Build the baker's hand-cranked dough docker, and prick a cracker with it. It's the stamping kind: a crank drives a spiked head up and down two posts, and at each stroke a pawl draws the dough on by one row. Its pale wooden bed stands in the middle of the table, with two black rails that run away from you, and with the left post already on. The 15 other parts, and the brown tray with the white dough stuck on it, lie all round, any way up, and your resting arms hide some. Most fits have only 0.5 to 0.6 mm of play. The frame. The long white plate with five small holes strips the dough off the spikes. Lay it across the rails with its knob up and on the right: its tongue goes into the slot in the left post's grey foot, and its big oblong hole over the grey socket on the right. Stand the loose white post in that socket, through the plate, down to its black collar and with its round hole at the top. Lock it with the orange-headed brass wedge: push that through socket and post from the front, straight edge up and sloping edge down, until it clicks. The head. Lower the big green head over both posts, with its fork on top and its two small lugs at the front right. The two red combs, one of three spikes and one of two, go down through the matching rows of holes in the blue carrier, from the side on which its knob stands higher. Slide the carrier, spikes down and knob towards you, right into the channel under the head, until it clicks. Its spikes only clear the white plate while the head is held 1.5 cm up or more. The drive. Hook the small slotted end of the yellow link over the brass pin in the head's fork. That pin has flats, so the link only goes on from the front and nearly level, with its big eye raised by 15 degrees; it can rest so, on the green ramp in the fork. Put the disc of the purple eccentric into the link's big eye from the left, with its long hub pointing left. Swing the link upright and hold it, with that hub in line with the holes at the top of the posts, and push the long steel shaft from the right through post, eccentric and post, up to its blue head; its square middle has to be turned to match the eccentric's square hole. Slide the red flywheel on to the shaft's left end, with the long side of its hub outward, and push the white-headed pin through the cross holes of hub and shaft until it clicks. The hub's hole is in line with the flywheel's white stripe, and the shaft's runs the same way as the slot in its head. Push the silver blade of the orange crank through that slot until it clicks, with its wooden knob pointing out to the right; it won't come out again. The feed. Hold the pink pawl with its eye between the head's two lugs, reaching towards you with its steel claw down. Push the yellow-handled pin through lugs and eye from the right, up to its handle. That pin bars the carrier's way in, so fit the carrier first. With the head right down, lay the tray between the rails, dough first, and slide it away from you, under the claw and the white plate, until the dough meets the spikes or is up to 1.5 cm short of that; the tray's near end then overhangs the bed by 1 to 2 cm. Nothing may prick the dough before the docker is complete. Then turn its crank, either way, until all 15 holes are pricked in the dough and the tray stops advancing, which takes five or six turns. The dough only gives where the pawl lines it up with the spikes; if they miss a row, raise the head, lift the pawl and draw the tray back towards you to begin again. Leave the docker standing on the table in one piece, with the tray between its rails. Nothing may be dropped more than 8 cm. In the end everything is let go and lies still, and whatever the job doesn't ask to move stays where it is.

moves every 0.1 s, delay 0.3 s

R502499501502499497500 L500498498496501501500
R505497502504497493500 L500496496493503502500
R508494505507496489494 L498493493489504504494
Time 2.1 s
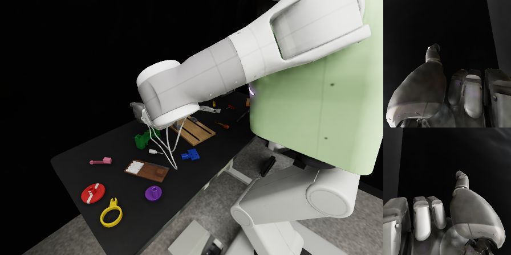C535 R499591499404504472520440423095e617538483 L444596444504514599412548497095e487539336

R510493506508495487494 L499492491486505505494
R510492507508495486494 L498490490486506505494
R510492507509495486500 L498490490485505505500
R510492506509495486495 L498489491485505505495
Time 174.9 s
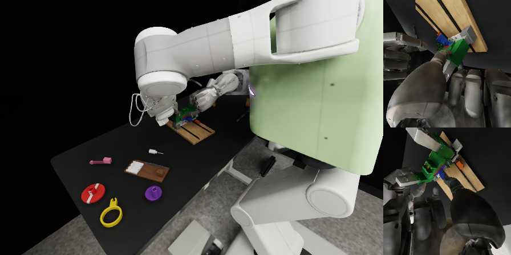C535 R501611444447569549574509566028e618572450 L478615444540584537432501573030e483527347

L501502501
L501501501
L500502501
L500503501
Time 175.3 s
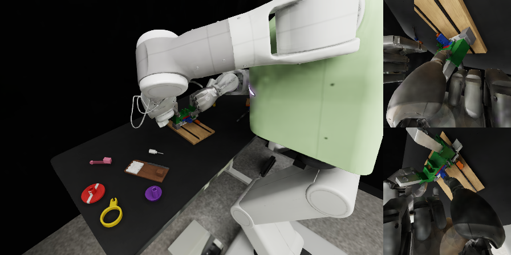C535 R501611444447569549574509566028e618572450 L478616444540584537432501573030e483528347

L501503501
L501502501
L500502501
L500503501
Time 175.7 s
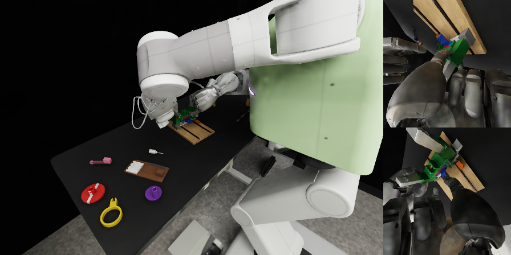C535 R501611444447569549574509566028e618572450 L478618444540584537432501573030e484529348

L501503501
L501502501
L500501501
hold
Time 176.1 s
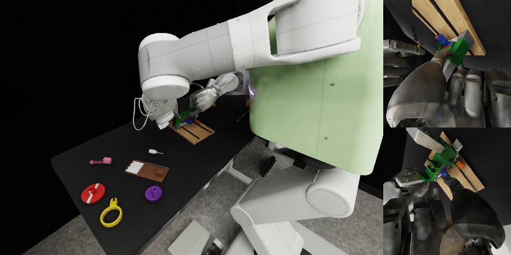C535 R501611444447569549574509566028e618572450 L478619444540584537432501573030e484530348

L500500500
hold
hold
hold
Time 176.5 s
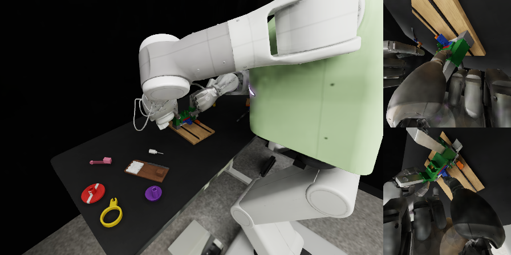C535 R501611444447569549574509566028e618572450 L478619445540584537432501573030e484530348

hold
L500500500500500500514
L500500500500500500510
L499500499500500500516
L499501498500500500510
L497497497500500500505
L495493496
L493489495
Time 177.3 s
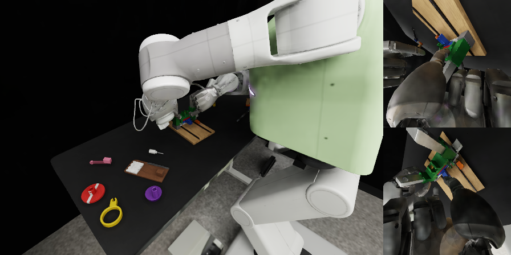C535 R501611444447569549574509566028e618572450 L478619444541584537432500574040e484530348

L492488494
L490488492
L490488491
L487482489
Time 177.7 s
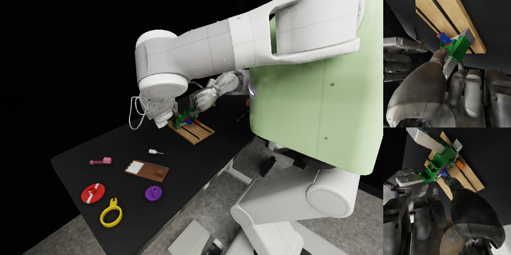C535 R501611444447569549574509566028e618572450 L477615443541583537433501574042e483528346

L485477488
L487480490
L491484493
L495492496
